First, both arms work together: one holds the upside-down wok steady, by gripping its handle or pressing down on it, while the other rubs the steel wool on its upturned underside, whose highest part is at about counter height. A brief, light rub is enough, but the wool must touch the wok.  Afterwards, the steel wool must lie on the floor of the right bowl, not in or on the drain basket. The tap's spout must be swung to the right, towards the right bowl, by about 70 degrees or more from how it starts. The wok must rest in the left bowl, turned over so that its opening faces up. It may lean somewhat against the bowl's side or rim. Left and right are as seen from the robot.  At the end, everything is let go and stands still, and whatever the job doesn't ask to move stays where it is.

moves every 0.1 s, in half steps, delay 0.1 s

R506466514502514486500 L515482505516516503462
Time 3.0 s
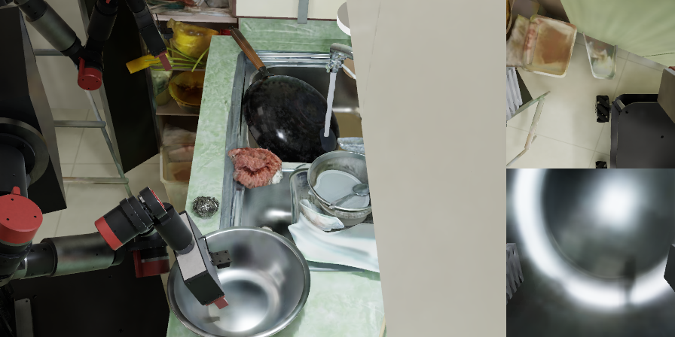C546 R484755416528595512534501406070e450741442 L440765610527596507531498405071e391756602

R514432530505528472500 L530466512531532508462
R514424542504528468500e461454576 L537456514537538508472
R510426547504524468500e442464576 L536456514537536508484
R496450572505504466500 L537456514537536508495
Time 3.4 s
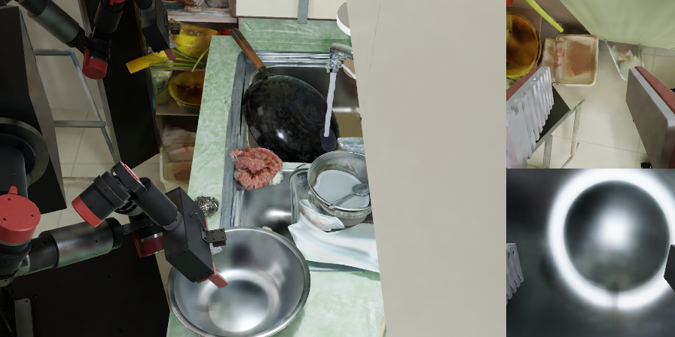C546 R486742422546588507516499401070e444738450 L446758612526594522508521402037e396749608

R484476587500488466500 L537458514535536507500e523446547
R474496595499478470500 L541464515535536507500e518446550
R472506594498472474500e411584457 L545472517537538508500
R470512593499470477500e432588432 L551482517537536508500
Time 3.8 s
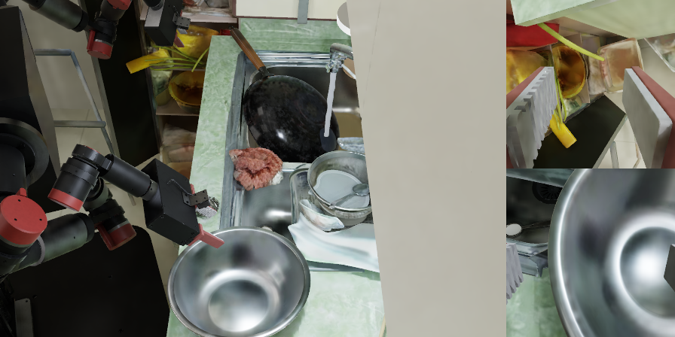C546 R483737440566574513524495403070e422745455 L454750615528587540479546414034e401738617

R471516589495470475500 L557490520537536508500
R474522588498474480500 L561500520535536507500
R476530587500476485500 L565506521535536507500
R479538586502476488500e453548418 L568508524535538507500
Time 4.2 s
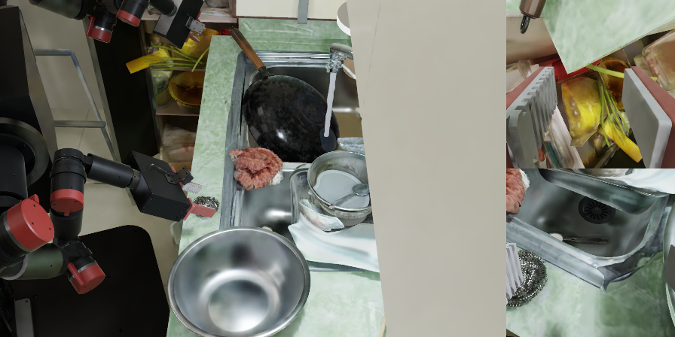C546 R477741460573563527543488410070e406761440 L466748619537576553454565439034e402731623

R481544584502478492500 L568508524535538507500
R491526548501488496500 L569508522538536506500e490514499
R499502510 L567508521536536505500e487526494
R502496501 L537512510520520504500
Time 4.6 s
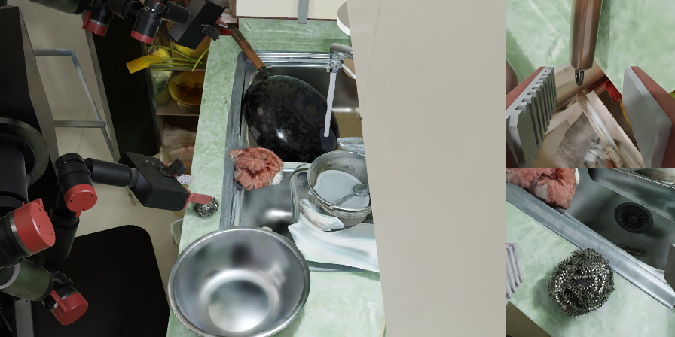C546 R473749473571561536553487417070e399768428 L481750623549563561437574475034e401728627

R503496499 L509504505506504502500
R504496499
R504496501
hold
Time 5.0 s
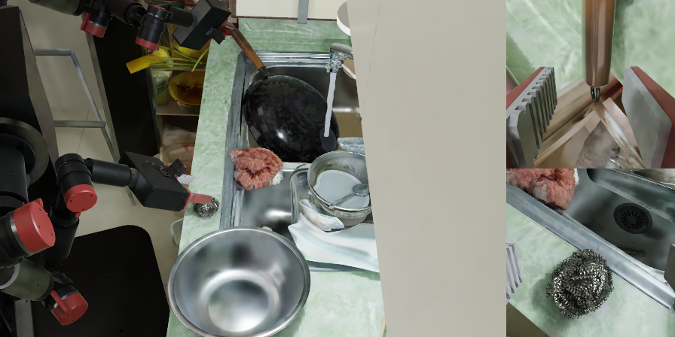C546 R473748473571560536553487416070e399768427 L484750624552560561435574482034e400730627

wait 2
R503520505 L508520513
R503542509 L519542527
R506546506 L522540530e480538489
R509544505 L522532530e483542482
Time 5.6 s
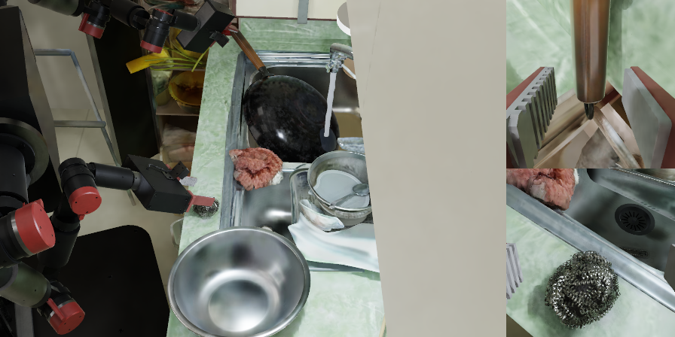C546 R474752474572559536552487416070e397769422 L486756628552560561435574483034e398731627

R508534502 L519524525
R506528502 L517518520
R504520501 L514512515e495518488
R502514501 L513510513e495522484
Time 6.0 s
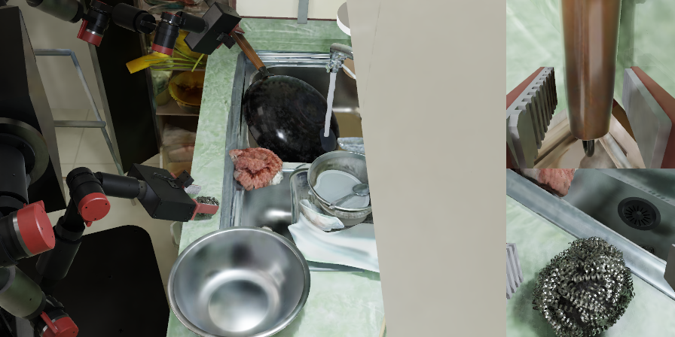C546 R476759475572559536553487416070e396771415 L490760633552560561435574483034e396736625

R502506501 L507506504
hold
hold
hold
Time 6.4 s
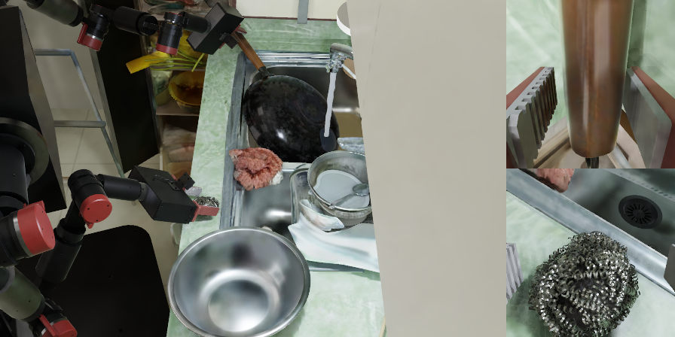C546 R476761475572559536553487416070e395772414 L492761634552560561435574482034e396738623

R500502500502500501462 L502502501500500500466
R500502500502500501462 L501502503500500500466
R499502502500500500471 L499500502500500500476
R500500500500500500483 L500500500498500499476
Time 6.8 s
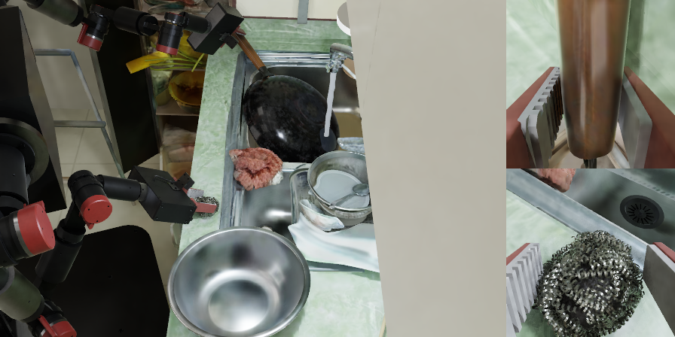C546 R476761476572559536553487416046e395772414 L492761634552560561435574483025e396738623

R500500500500500500490 L502500501498500499476
R500500500500500500490
R520458511502500501490
R539416521
